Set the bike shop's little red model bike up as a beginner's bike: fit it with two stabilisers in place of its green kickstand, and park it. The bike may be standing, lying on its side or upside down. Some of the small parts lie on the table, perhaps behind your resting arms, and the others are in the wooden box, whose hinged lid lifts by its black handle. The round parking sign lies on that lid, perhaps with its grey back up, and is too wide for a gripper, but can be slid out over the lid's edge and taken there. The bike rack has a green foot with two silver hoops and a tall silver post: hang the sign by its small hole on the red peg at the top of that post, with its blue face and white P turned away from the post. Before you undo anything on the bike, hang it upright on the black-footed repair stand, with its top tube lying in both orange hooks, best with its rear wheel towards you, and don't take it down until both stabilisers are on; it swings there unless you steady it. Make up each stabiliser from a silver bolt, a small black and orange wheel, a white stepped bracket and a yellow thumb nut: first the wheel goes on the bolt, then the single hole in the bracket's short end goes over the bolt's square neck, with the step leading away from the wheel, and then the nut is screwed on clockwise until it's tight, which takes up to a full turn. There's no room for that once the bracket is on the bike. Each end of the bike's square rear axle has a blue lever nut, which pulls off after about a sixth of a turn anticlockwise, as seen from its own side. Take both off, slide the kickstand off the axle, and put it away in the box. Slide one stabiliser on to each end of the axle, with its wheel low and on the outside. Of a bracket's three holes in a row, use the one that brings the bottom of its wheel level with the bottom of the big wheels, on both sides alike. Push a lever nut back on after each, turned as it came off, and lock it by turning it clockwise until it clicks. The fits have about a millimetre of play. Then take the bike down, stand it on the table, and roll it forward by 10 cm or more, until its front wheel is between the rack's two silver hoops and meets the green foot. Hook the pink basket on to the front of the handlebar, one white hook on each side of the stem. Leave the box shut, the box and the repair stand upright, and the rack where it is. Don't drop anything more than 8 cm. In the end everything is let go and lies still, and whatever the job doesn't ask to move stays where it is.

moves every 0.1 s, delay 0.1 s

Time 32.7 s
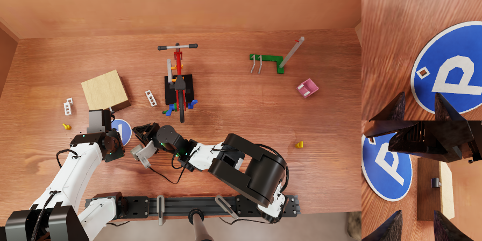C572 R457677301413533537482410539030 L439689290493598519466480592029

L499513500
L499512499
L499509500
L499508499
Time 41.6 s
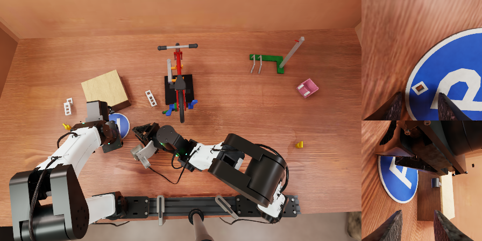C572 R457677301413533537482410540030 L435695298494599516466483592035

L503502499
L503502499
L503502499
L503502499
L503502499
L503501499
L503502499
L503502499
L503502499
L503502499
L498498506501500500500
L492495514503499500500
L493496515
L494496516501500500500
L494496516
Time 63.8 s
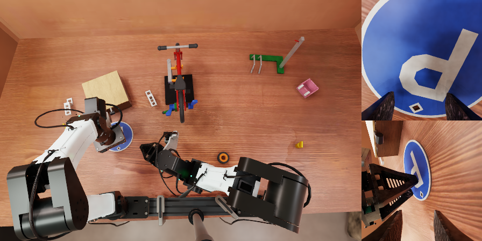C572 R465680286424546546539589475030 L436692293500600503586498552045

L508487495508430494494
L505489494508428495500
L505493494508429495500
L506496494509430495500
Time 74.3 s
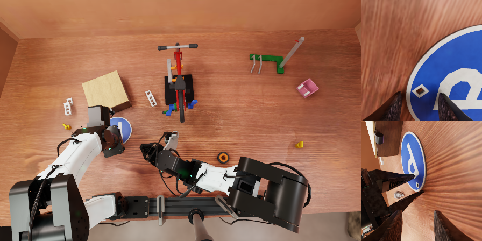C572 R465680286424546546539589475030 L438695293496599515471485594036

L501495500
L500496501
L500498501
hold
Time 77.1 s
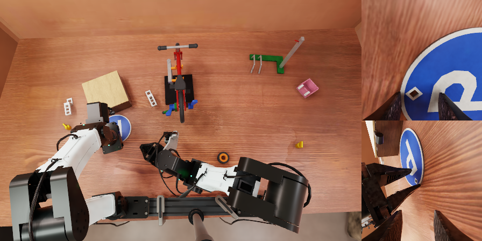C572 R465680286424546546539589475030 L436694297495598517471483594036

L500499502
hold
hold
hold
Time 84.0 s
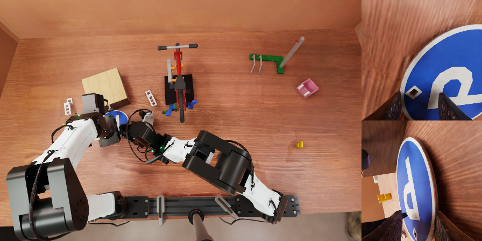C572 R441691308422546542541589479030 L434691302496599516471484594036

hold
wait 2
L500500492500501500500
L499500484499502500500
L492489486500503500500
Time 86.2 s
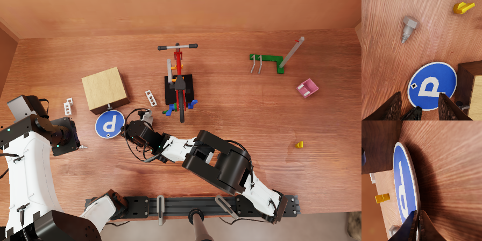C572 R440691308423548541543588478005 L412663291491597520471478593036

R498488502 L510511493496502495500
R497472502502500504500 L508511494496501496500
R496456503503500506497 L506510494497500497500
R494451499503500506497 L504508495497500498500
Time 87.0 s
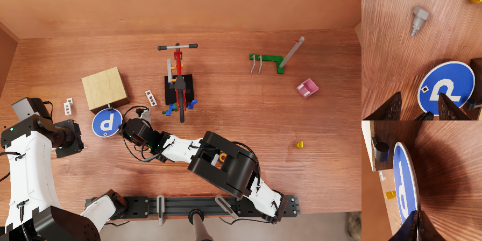C572 R440683307422547541542588478005 L414666290495598518471482594036

R512471479
R511474485
R510477491500503502497
R509482495500503501497
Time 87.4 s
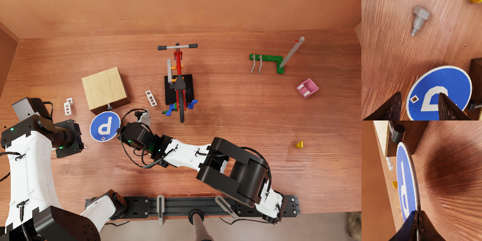C572 R441678302421547540542588479005 L414666290495598518471482594036

R509488495
R508490495
R507489495
R507489495
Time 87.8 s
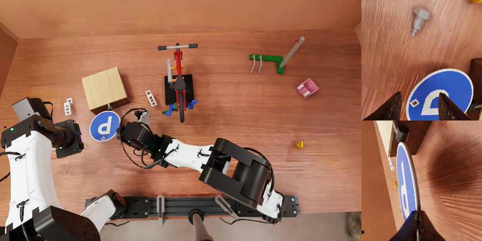C572 R441677302422548540543588479005 L414666290495598518471482594036

R507489495
R505489496
R503493498
R502498499
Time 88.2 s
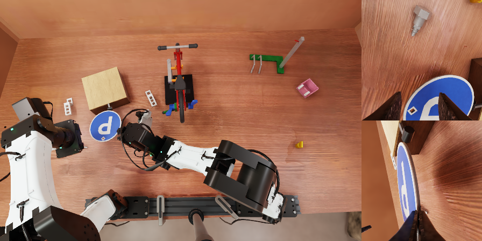C572 R443674301422546542541589479005 L414666290495598518471482594036

R502502500
hold
hold
hold
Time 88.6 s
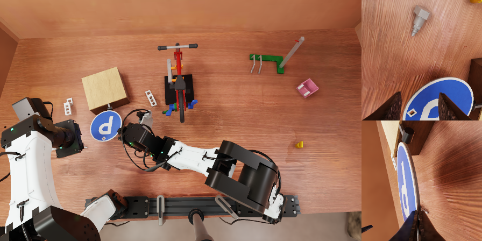C572 R443674301422547542541588478005 L414666290495598518471482594036

hold
R498489505501500502497
R496479511502500504497
R496475511502500504497
R495473508502499503497
R494471512502499504497
R492469515502498504497
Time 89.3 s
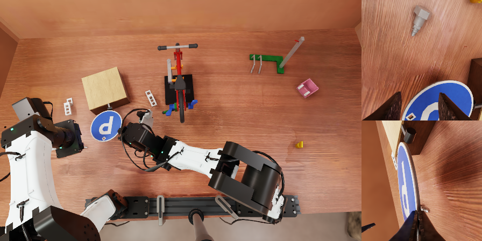C572 R444672301423548542542588477004 L414666290495598518471482594036

R491480521502498503497
R491493525501498502497
R492496526501497501497
R492502527501497500497
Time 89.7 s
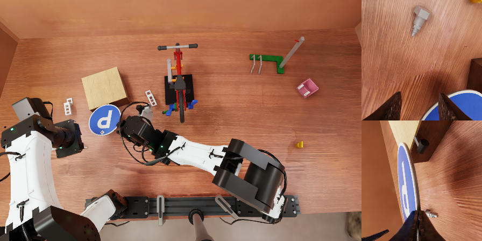C572 R444667307422546543540589477004 L414666290495598518471482594036

R492507526501497499497 L500498493504494503492
R492510525500497498497 L500497487507488507492
R493509525500496498497 L499487483515484511500
R493506526501496499497 L495478486522481515500
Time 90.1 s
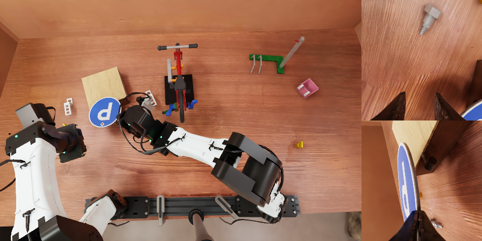C572 R444667313423547543540588476004 L416666286493598520466478591028

R493505526501497500497 L493476486524480516500
R492507526501497500497 L491479486525479515500
R492509526501496499497 L489483491524480515500
R493509526500496499497 L487485495525480515500
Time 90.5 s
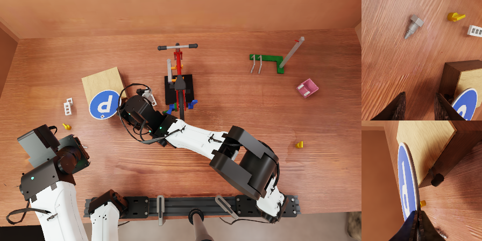C572 R443666320423546544540589477004 L417660282472585544457447574028

R494506526501497499497 L486490510525482518500
R494502526501497500497 L488494523524485520500
R493500521502497500497 L494503534520488519500
R492499516502497501497 L498508538517489518500
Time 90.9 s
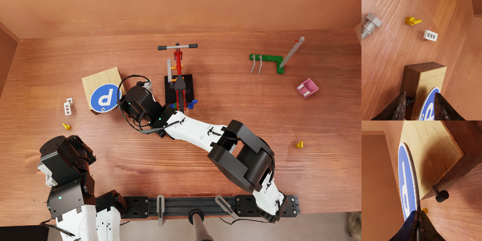C572 R443665327423546544539589477004 L415657292450556566466417544028

R493504511501497500497 L506514536513490516500
R494509508500497499497 L512519530509491515500
R495512507500497498497 L523518518511492514500
R495512507500497498497 L532517509513493512500
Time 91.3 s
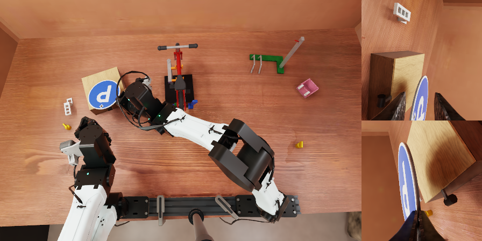C572 R442663327422545544539589477004 L423662309444535575478406528028

R495511508500497499497 L533514496513494509500
R495510508500497499497 L529512487512495507500
R495510508500497499497 L520507484509496505500
R495509509 L514504486507497503500
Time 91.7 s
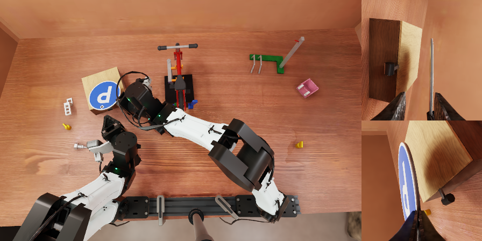C572 R442664328422546543540589477004 L438668309446522581485402516028

R497509507 L502498499505497502500
R498505503 L493495511503497501500
R498501501 L489496516501498502500
R498498500 L490495519
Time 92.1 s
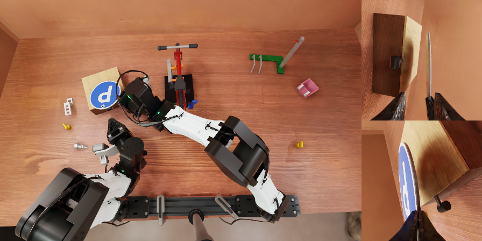C572 R442667329422547542541588477004 L438669308444519581486402513028

L492492522502500501500
L491490522503499500500
L495488519504500500500
L499489514504501500500
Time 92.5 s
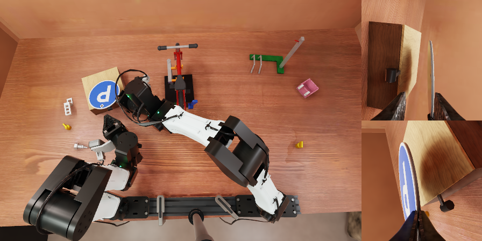C572 R441666329422546541541589478004 L433669313442519579485402512028

L501491511503501501500
L501491510503500501500
L501491509503500501500
L501489509504500500500
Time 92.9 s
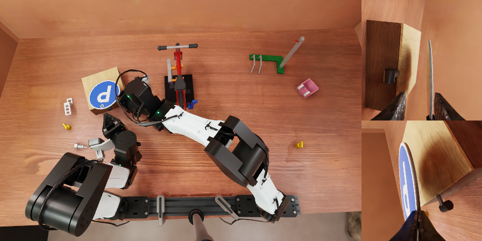C572 R441666329422546541541589478004 L434669314443518580485402512028

L500492506
L500495504
L500497502
L500498501
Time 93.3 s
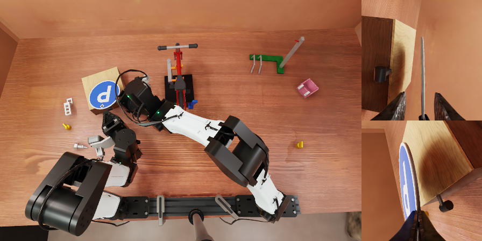C572 R441666329422546541541589478004 L434667315443516580486402510028

hold
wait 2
L496502507499500498500
L491504514498500497500
L488504519498501497500
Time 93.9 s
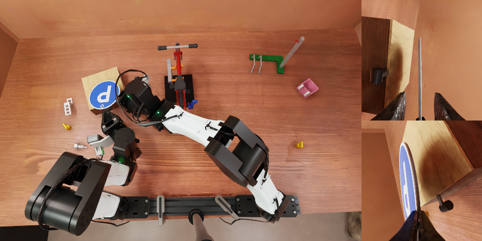C572 R441666329422546541541589478004 L432667316441517579485402510028

L488505519499501498500
L490507516
L491506514499501499500
L495504509
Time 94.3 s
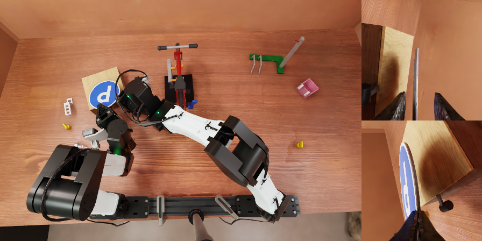C572 R441666329422546541541589478004 L426668322440518578483402509028

L499503505
L502503502
L501503501
L501503501
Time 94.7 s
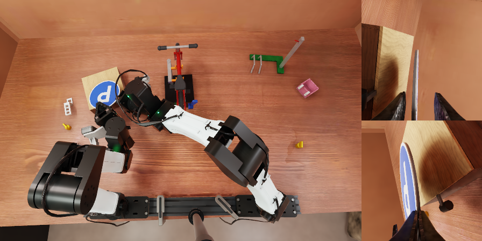C572 R441666329422546541541589478004 L426668323441518579482402510028

hold
hold
L500500500499500501472
L500500500500500501472
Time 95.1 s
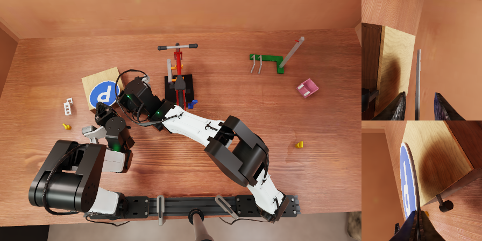C572 R441666329422546541541589478004 L426669323441519579482402510018

L500500500500500500492
hold
hold
hold
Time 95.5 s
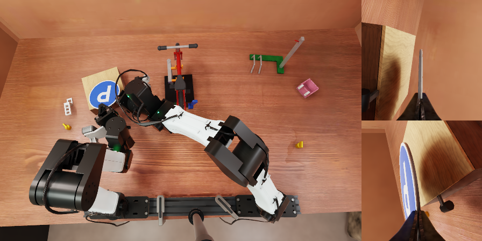C572 R441666329422546541541589478004 L426669324441519579482402510003

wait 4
R500501499500500500523
R500501499500500500523
R500501500500500500516
hold
R509493494
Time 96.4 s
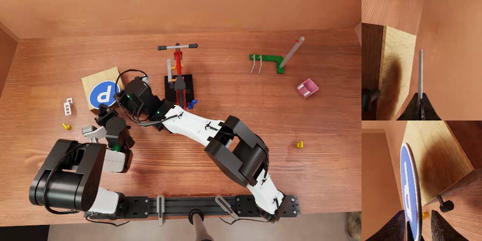C572 R441666329422546541541589478026 L426669324442519579482402511003

R518484489
R523472485
R523453486
R518433490504500505500
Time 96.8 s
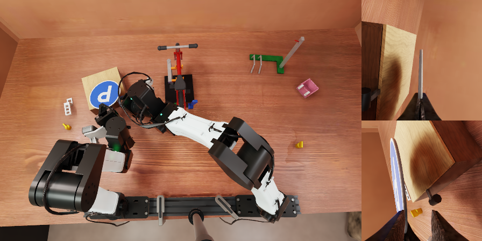C572 R445666326423550540544587476026 L427669324442519579483402511003

R515424492506500507500
R517430491505500506500
R518436490504499504500
R519436488506495501500
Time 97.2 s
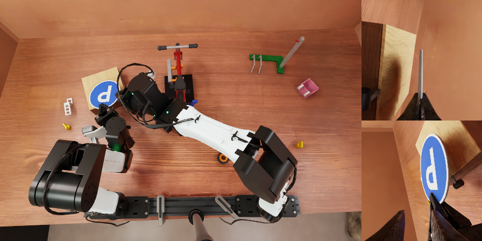C572 R449649323422547541541588477026 L427669324442519579482402511003

R519432488510490499500
R526444505514478490500
R535459521516467482500
R551469531518458484500
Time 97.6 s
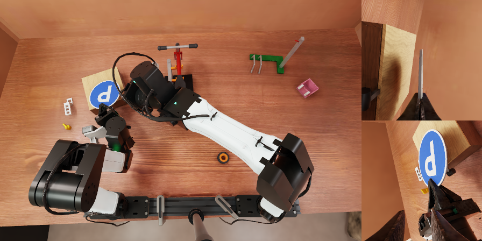C572 R458639321425558532555581481026 L427669324442519579482402511003

R557481531518452488500
R564488514519449496500 L515488493493509508498
R564482504523447505500 L530476486485519517498
R564476483531448514500 L542468473480529526498
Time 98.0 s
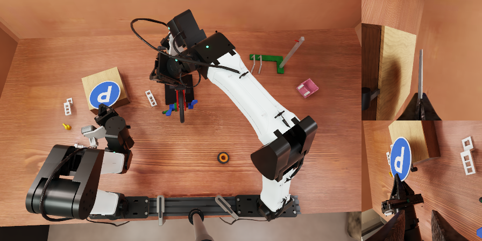C572 R483637331430571506572569508026 L428667323443521580486402515003

R561475471539450520500 L547473464477536531498
R556490452543455522500 L544481470477538534498
R550495441547460524500 L542482480479539535498
R541505434549466524500 L536493489477539536498
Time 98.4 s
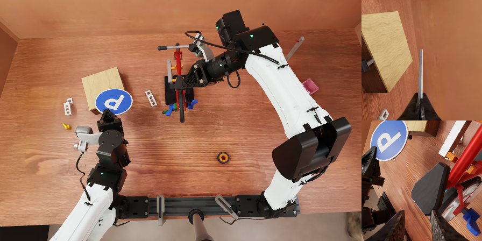C572 R507638322421561492546567558026 L439655310466528590526411538003

R536515430547470523500 L533495494476539536498
R530524428543475520500 L533496497477540535498
R527528429541479519500 L531500497477540535498
R520527436535484517500 L532501496478543534498
